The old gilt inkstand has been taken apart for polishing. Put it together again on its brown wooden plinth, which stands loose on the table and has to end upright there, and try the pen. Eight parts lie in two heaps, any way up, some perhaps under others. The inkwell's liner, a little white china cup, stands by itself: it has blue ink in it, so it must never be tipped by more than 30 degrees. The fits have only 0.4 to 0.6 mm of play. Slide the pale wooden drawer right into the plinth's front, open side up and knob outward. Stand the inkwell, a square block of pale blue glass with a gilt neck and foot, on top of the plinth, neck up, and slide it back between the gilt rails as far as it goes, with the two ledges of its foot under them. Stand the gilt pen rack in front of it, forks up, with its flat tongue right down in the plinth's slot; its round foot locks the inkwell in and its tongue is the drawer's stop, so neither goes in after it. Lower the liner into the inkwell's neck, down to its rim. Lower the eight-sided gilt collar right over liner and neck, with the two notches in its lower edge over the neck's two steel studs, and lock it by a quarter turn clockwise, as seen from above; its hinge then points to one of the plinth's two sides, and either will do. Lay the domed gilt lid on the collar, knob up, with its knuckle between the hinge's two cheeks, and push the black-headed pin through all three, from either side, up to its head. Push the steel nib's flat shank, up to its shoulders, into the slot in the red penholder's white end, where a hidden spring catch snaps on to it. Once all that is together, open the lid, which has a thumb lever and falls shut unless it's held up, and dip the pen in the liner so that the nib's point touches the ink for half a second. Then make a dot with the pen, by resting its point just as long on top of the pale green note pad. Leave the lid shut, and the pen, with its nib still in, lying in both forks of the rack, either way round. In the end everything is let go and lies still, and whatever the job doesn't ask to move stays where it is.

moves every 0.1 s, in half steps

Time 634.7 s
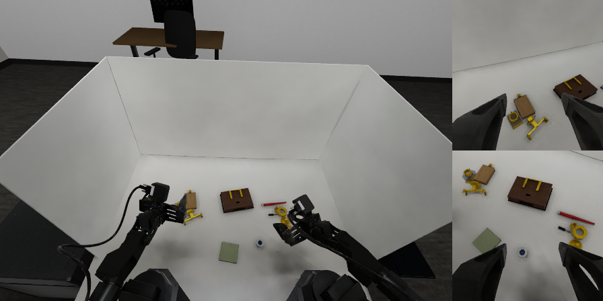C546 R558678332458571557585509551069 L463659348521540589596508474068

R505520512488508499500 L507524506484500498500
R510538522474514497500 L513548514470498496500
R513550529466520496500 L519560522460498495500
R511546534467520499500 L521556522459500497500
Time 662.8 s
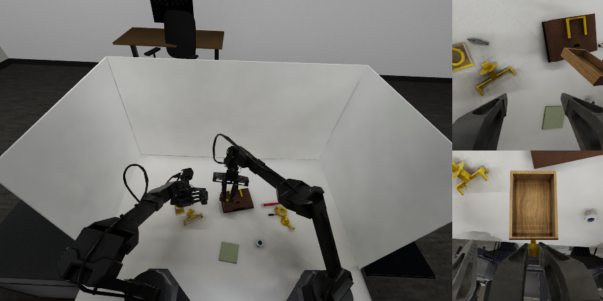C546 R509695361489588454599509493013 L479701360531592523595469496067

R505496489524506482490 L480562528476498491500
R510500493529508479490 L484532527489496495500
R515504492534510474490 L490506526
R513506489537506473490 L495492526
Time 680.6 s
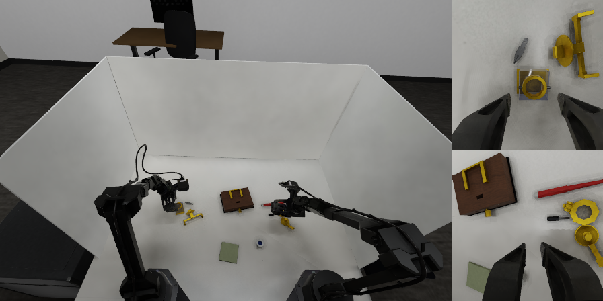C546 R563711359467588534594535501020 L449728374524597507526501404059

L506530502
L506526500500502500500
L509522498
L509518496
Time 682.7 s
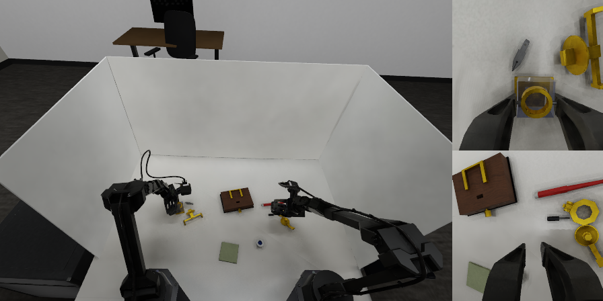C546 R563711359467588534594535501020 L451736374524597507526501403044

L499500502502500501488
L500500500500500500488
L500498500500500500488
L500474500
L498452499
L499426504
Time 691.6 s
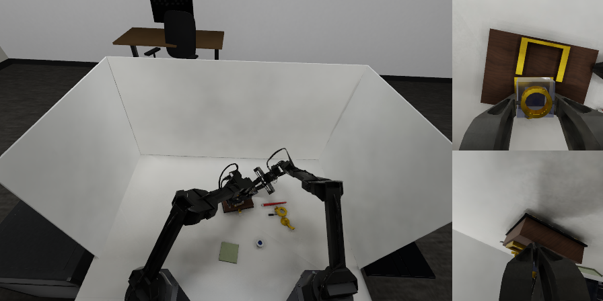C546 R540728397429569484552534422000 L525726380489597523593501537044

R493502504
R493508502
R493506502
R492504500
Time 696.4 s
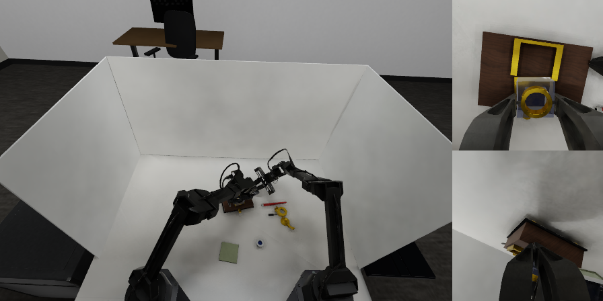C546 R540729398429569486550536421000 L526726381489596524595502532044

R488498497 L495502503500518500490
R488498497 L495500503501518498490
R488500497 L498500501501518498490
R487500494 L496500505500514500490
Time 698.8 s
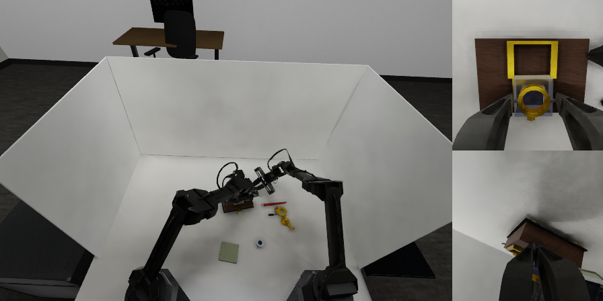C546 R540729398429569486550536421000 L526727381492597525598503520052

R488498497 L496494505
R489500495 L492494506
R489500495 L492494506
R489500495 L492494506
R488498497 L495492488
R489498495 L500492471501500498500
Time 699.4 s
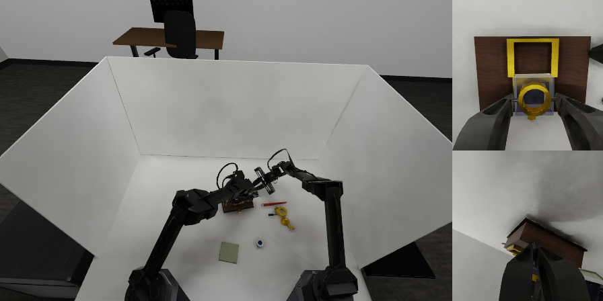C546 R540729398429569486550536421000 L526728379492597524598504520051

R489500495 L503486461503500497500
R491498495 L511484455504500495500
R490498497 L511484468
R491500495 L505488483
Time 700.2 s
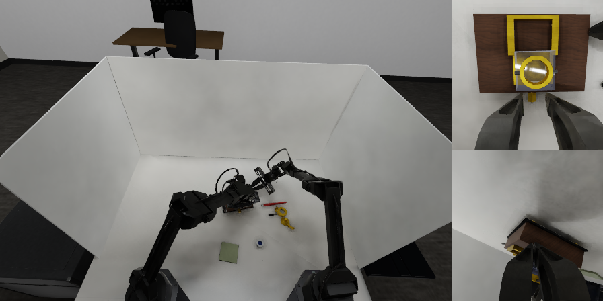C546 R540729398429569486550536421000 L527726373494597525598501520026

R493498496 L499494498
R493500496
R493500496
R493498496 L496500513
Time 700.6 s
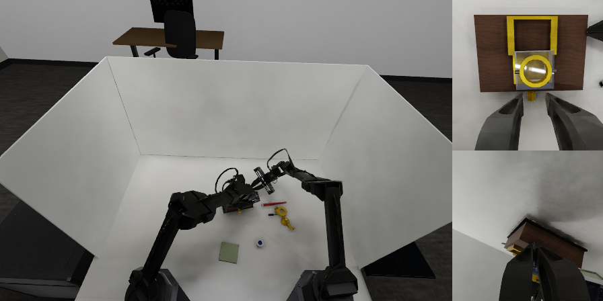C546 R540729398429569486550536421000 L527726373495597525598500519026

R493500496 L492502529
R495500496 L490500541
R495498496 L487506544
R495500496 L488510534
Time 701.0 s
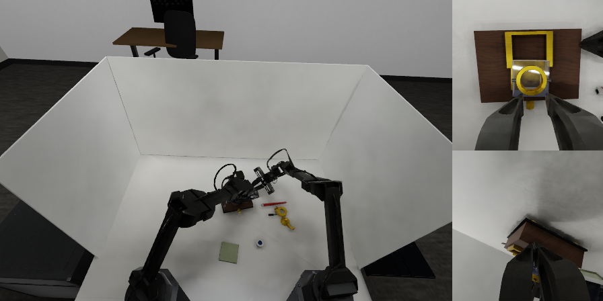C546 R539729398429569486551536422000 L526724378495596526598500518026

R495498496 L492512529
R497498497 L492512527
R497498497 L490510528
R497498497 L485510531
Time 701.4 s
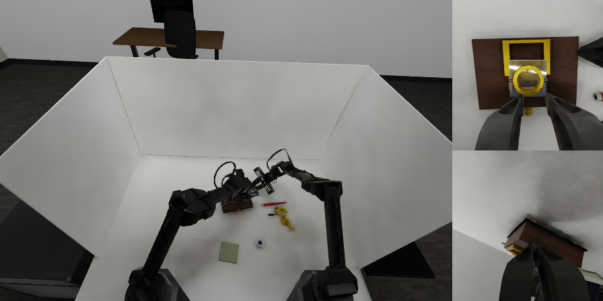C546 R539729398429569486551536422000 L526724380496597526598500518026

L489510526
L489510526
L489512524
L490510522
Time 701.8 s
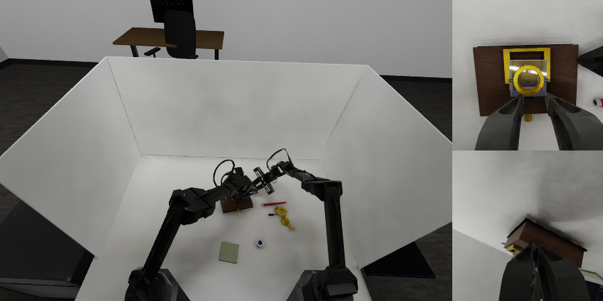C546 R539729398429569486551536422000 L526724383495597526598500518026

L491510518
L492510512
L493510510
L493510510
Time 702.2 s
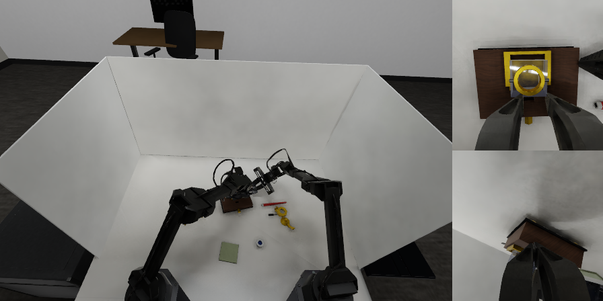C546 R539729398429569486551536422000 L525725384495597526598500519026

L493506510
L494504507
L498504501
hold
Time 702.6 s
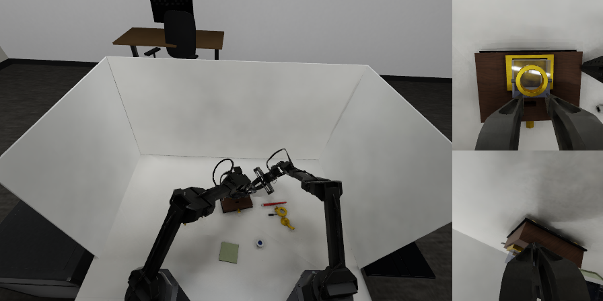C546 R539729398429569485551536422000 L524726385495597525598500519026

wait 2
L496500501499496502500
L493498502502494501500
L493498502
L496500501
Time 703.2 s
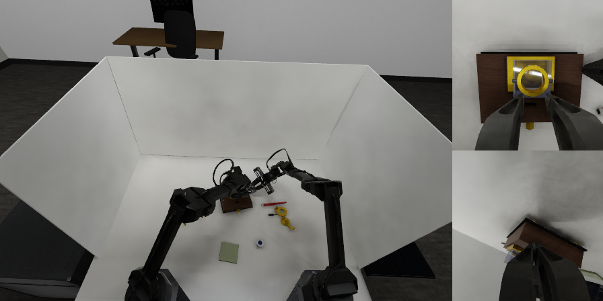C546 R539729398429569485551536422000 L524726385494596526598501521026

L496500499
hold
L496500499
L497500497
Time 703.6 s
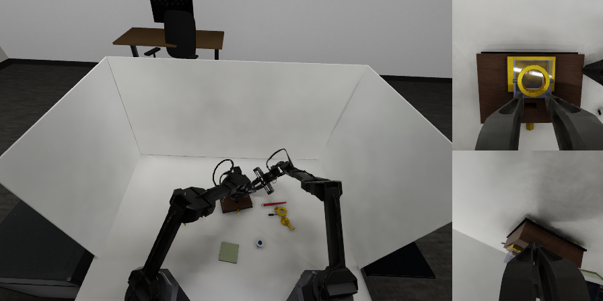C546 R539729398429569485551536422000 L524726385494596526598501521026

hold
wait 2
L502496501
hold
R508478502 L505470489
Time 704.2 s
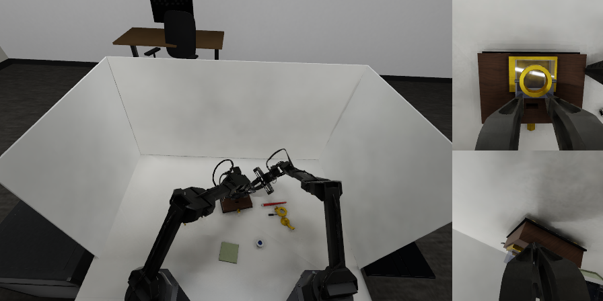C546 R539729398429569485551536422000 L523726385493596526598501522026

R515458504 L509446476
R541444503502498499500 L491444473494498498500
R567438506 L477454473488498497500
R595434517509504498500 L461466475487498496500
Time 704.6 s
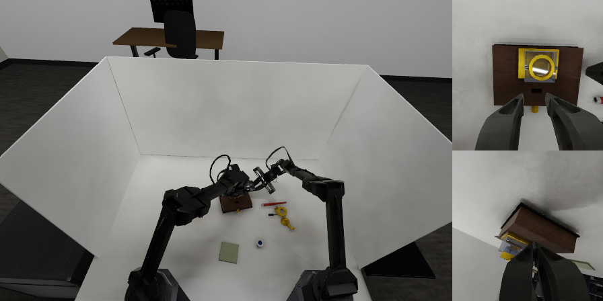C546 R541724394431570480556534425000 L520717381494597522597501523026

R588450506518502495500 L440480483483494493500
R569460497526498491500 L429494488479492492500
R546470490526496489500 L427502487479492492500
R539472486528494489500 L427506487479492492500
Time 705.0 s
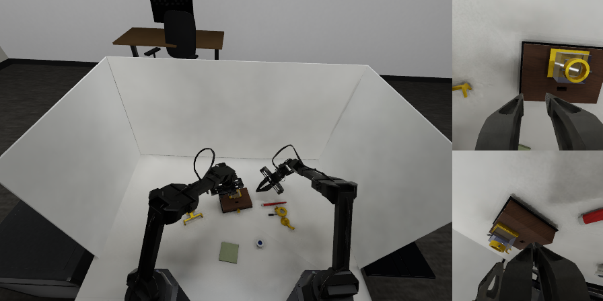C546 R548721390436575485562539432000 L507716379498599511596499528026

R538474482529494487500 L427504486479492492500
R537474486528494489500 L431504487479492492500
R537474486528494489500 L429504488479490492500
R538476482529494487500 L427506486477490492500
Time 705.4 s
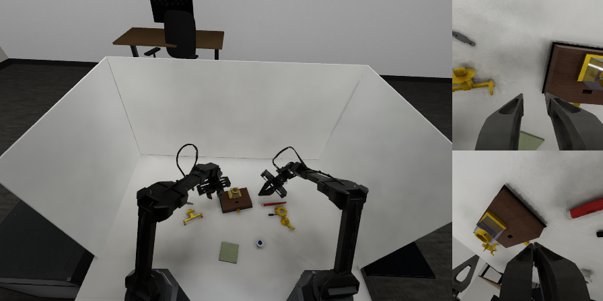C546 R551719384442581491570544444000 L494716378502600499594498533026

R538478484528494489500 L430504489479492492500
R536478483528494489500 L429506488477492492508
R537482479529494487500 L427506487477492492508
R536482483526494489500 L429508486477492492500
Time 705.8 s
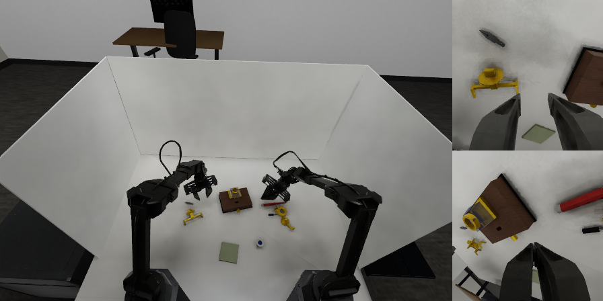C546 R553717378449586500578546458000 L480717376507599487592498538033

R537482481526494489500 L429508486477490492500
R539482480527494487500 L428510484477492492500
R536484483526496489500 L432514485477492493500
R536484477529492487500 L452540480481494495500
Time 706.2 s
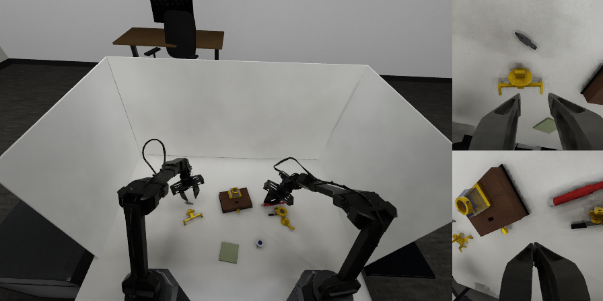C546 R555715372455589508584546472000 L467717374512596477590499543033

R539484474531492486500 L472558480485496494500
R534486483524496488500 L489554480489498495500
R532488482524496488500 L498538485492500498500
R533490480524494488500 L501522490
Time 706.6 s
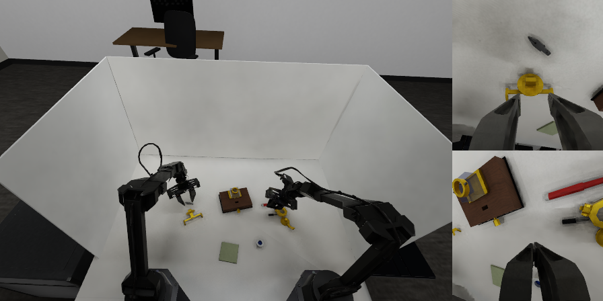C546 R557713365460590519589542486000 L464722373515595474589499545033

R532490482524494490500 L505516491
R529492494514500494500 L504514493
R528494497512504495500 L505514491
R526496497512502495500 L505516491
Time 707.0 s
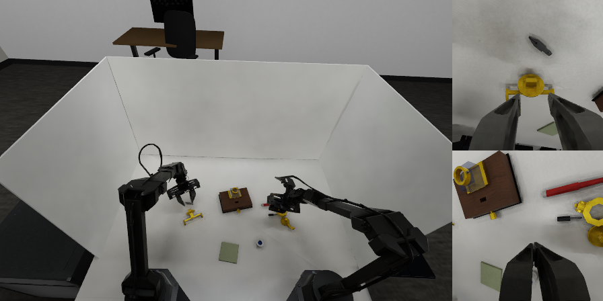C546 R559712362463589525592539495000 L464723372514595473589499545033

R526494497512502493500 L505510495
R526496497512502495500 L505506497
R526496497512502495500 L502502499
R526496497512502495500
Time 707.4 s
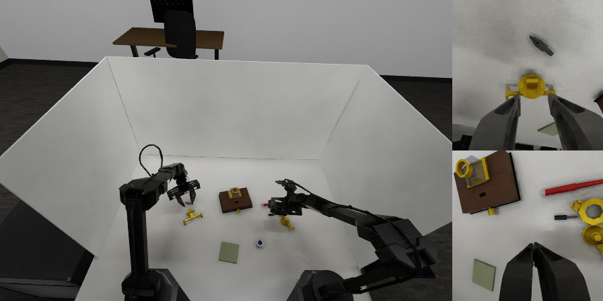C546 R560711359465589530593536502000 L464724372515595472589500545033

R523496498509504496500
R522498504505506497500
R521500508502508499500
R520502510500508500500
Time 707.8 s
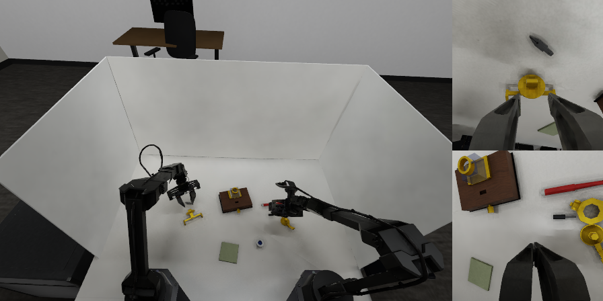C546 R560711358466588532594535504000 L464724372515595472589500545033

R520502512500508500500
R520502512500508500500
R520500512500508500500
R518500511500508500500
R512502508
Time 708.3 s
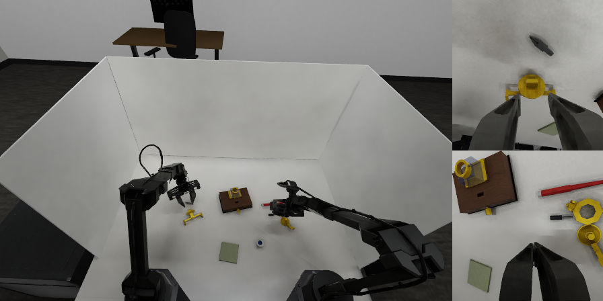C546 R562711358466588533594535502000 L464724372515595472589500545033

R507502504
R503502503
hold
hold
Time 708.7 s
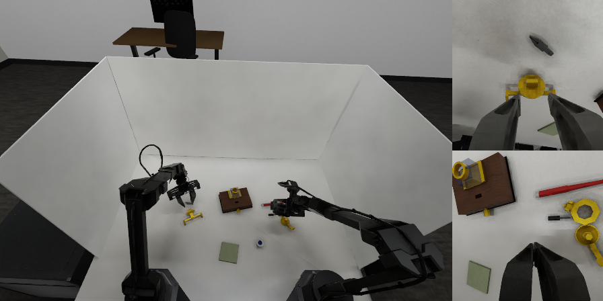C546 R563711359467588533594535501000 L464724372515595472589500545033

hold
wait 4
L502514494
L503528488
L504534485496500499500
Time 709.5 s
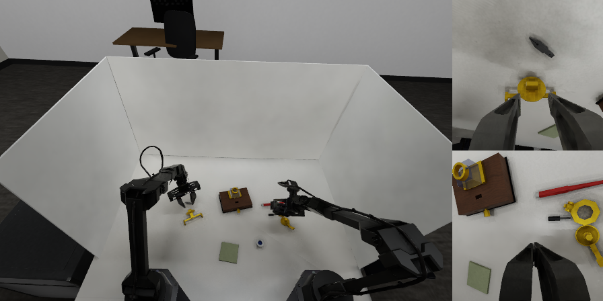C546 R563711359467588533594535501000 L464727371515595472589499545033

L504528487
L504524487
L503522488
L503520488
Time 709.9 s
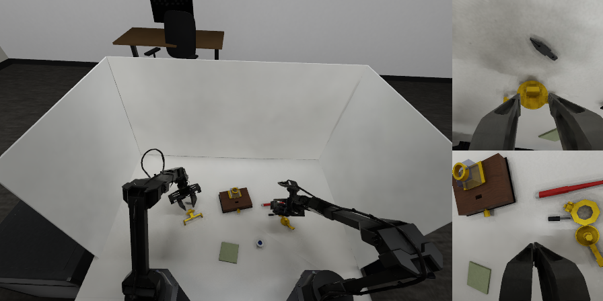C546 R563711359467588533594535501000 L465730370515595471589499545033

L503518488
L503520490
L503518490
L503514490
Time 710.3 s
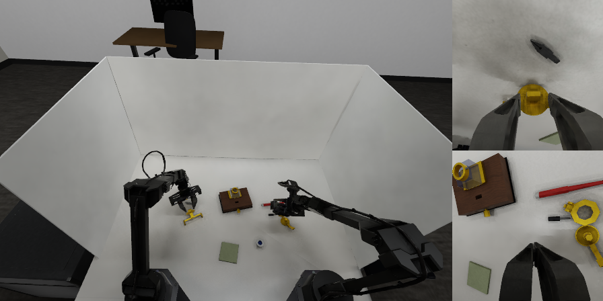C546 R563711359467588533594535501000 L465733369515595471589499545033

L502508492
L502506492
L500504494
L500504494
L500504494
L501502496
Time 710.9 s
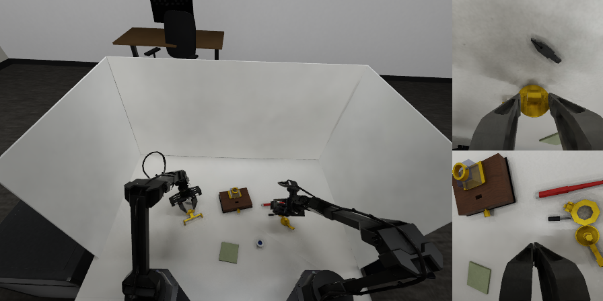C546 R563711359467588533594535501000 L466734369515594471589499545033

L501502498
L501500498
hold
hold
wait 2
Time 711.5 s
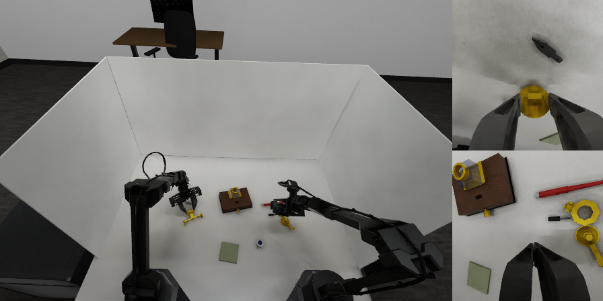C546 R563711359467588533594535501000 L466734368515594470589500545033

L500500500500500500474
L499498502500500500474
L499498502500500500485
L500500500500500500490
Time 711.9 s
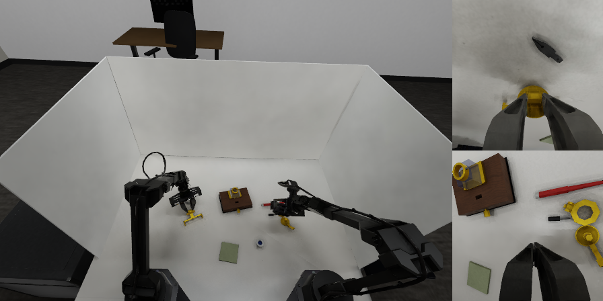C546 R563711359467588533594535501000 L466734368515594470589500545017

L499500502502500501490
L500500500500500500490
L499474502
L499452502
L500428506
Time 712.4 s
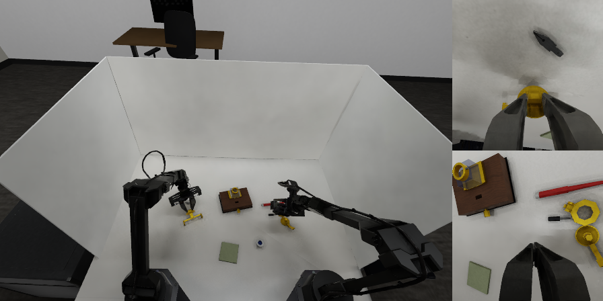C546 R563711359467588533594535501000 L466730367515594469590500544017

L502416509
L501440511
L499464510
L501482511
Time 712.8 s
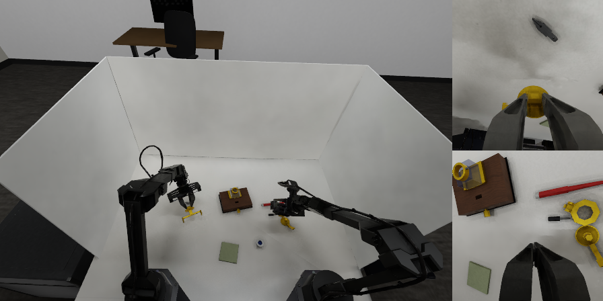C546 R563711359467588533594535501000 L466723367515594469590500544017

L501486513
L501488513
L501488511
L500490508
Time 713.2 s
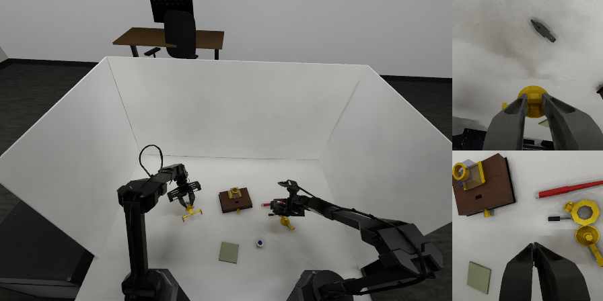C546 R563711359467588533594535501000 L466722368515594470590500544017

L500492506
L499496504
hold
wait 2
R490492499503504511530 L529492500496494493490
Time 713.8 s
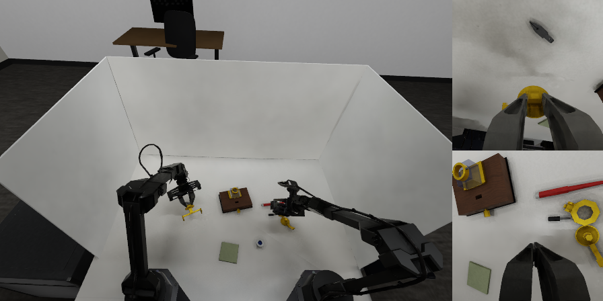C546 R562711359466588534593536501005 L466721369516594470589499545017

R480484498505508520530 L560484502492490485490
R480482498506510524521 L574482502490488483490
R478480496507512527500 L583484501488488482490
R477478493506514529500 L584488499485486479490
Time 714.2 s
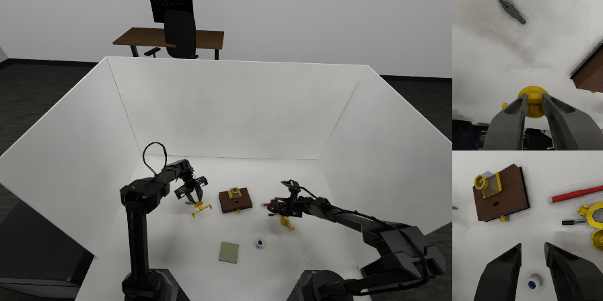C546 R558707360456581540588548499029 L478716370527591468585492552017

R477478493504514528500 L577490499485488481490
R474478495504512528500 L579488500485488479490
R474478495506512529500 L581488500485488479490
R475480493506512529500 L579488500487488480490
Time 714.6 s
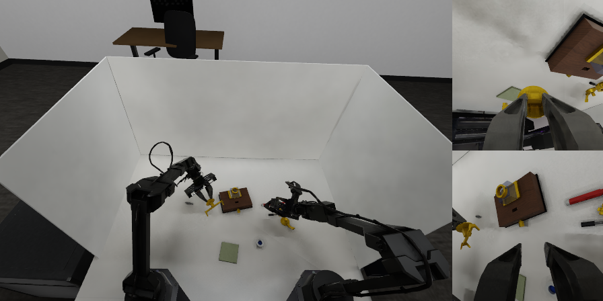C546 R554703360446571546578562496029 L492712371541584465580486559017

R475478493504512528500 L581488500487488482490
R477480493504512528500 L584488499485488479490
R475480493506512529500 L579490500485488479490
R473480492506510529500 L580488502487486480490
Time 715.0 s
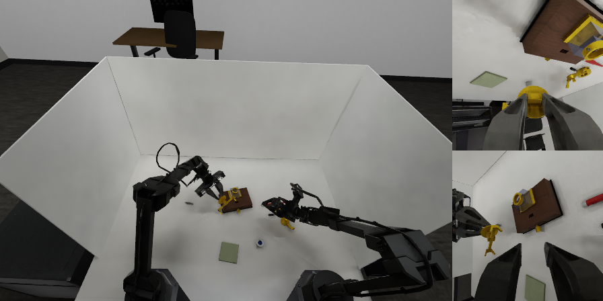C546 R550699361440559554567574494029 L505708372553577464573481566017

R471480492506510529500 L583486501485486479490
R470484489504508528500 L580488502487488480490
R472484490504508528500 L579488502487488482490
R474486490504508524500 L572490502487488482490
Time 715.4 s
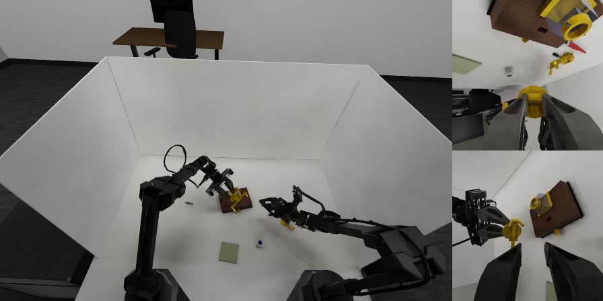C546 R546695361435546560553584494029 L519704372564568464565477572017

R476488489504506522500 L564492502488490484490
R480490490503504518500 L553494503489492487490
R487498488501502511500 L535500502492494491490
R483502495502500507500 L519504499495496495490
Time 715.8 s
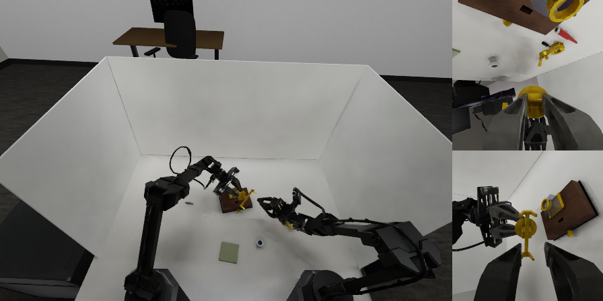C546 R544693361433538564545589494029 L527702373570562464560476576017

R479508500501500504500 L508506500
R479506502501498504500 L504508499
R480504505503498505500 L503510497
R481500507503498505500 L503510497
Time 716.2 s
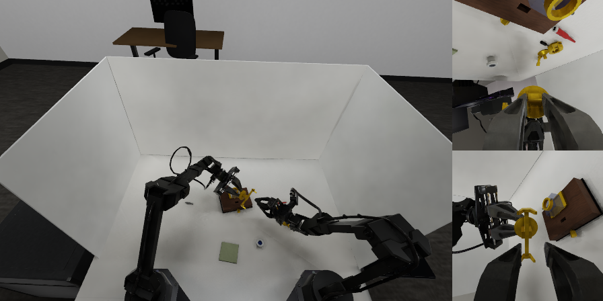C546 R541695362433537564543590493029 L527701373571561464560476576017

R479500509503500505500 L503510497
R479500507 L503510497
R482500505 L501508496
R487498501 L501504498
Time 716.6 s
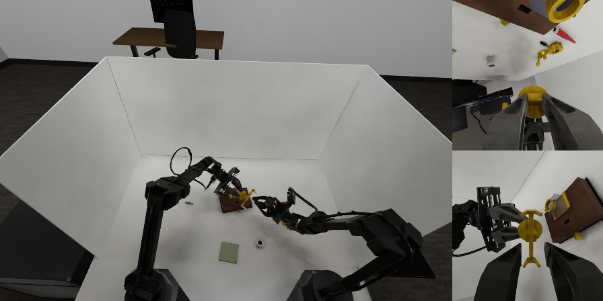C546 R539695364433536565541591492029 L527702373571561464559476577017

R490498497
R492496498 L501502496
R493498496 L499502498
R495498496
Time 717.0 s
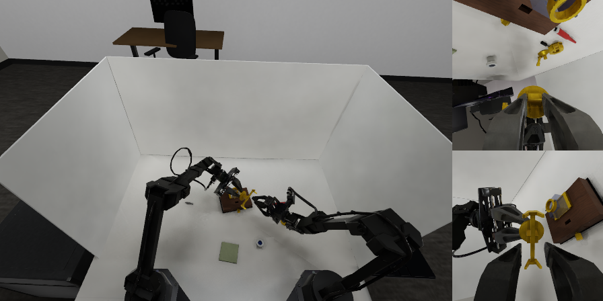C546 R539695364433535565541591493029 L527702373571560464559477577017

R495498495
R495498496
R497500497
hold
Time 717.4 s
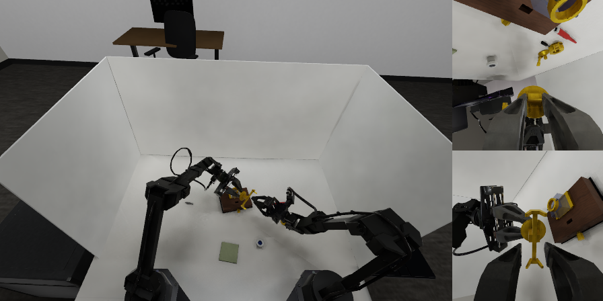C546 R538695364432535565541591494029 L527703373571560464559477577018

hold
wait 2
R488508507499498502500
R482516513
R476514518
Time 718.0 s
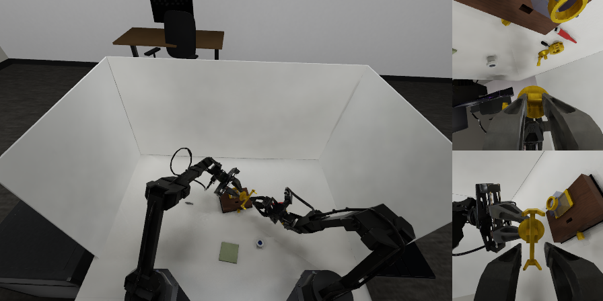C546 R536697364431535564541591494029 L527703373571560464559477577018

R481508517501498502500
R485506515
R487504515
R487502515
